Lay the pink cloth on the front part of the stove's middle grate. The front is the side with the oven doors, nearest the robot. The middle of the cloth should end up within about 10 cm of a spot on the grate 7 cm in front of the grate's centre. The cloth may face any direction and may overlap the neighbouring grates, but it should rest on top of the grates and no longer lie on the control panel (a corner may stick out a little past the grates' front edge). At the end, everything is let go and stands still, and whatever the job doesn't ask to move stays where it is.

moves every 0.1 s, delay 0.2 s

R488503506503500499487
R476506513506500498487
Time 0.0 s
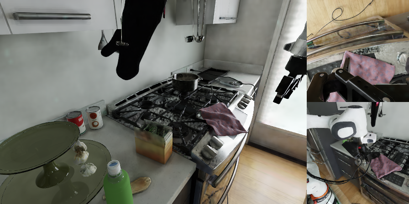C526 R623572387487599506419493442087e674499272

R464509519509500497488
R457512522510501496500
R456514524511501495500
R469511518508501496500
R470511519508501496500
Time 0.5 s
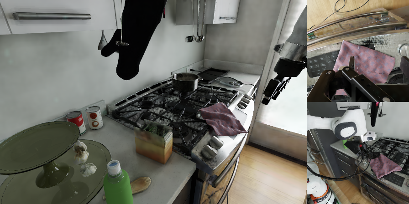C526 R611574393489598516419500441074e670497275

R468510521509501496500
R463510524511501496500
R470508519509501497500
R469509520509501496500
R467509523509501496500
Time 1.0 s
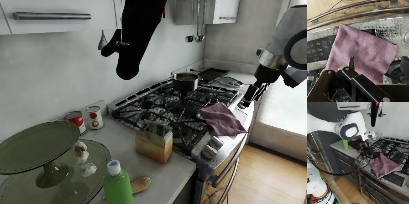C526 R599579399493596526419510442074e664494282

R462509527511501496500
R470507523508501497500
R470509525508501497500
R469509528509502496500
R465511532511502496500
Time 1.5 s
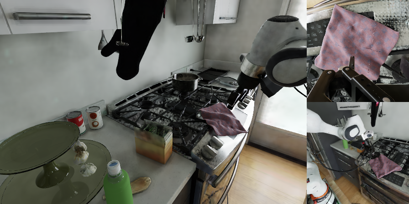C526 R587583405496593536420519443074e656492289

R472509526509502497500
R471512527509501497500
R470513530509501497500
R468513532510501497500
R472512527508501498500
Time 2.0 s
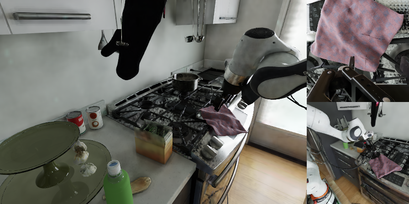C526 R577587412501589545421528446074e648492297

R477513526507501499500
R483512525506501500500
R487511523505501500500
R488509521504501500500
R489507518504501500500
